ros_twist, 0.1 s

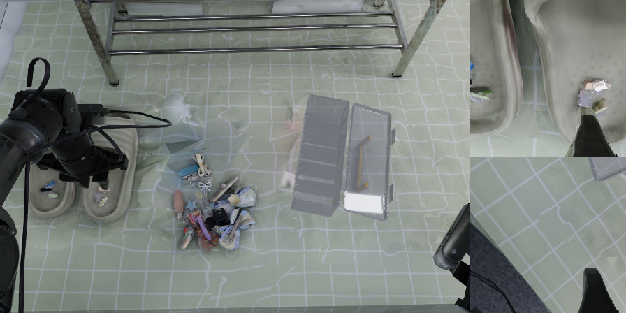R 153 -272 161, 39 12 -91, 78 -57 26, 31. L 312 297 71, -3 0 -100, -1 -100 0, 30. Camera 9 49 761, 45 0 -89, -1 -100 0

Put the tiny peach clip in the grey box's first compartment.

right_twist: {linear: {x: 0.000, y: 0.000, z: 0.000}, angular: {x: 0.00, y: 0.00, z: 0.00}}
right_gripper: {position: 0.030}
left_twist: {linear: {x: 0.017, y: 0.002, z: -0.027}, angular: {x: 0.00, y: 0.00, z: 0.00}}
left_gripper: {position: 0.029}
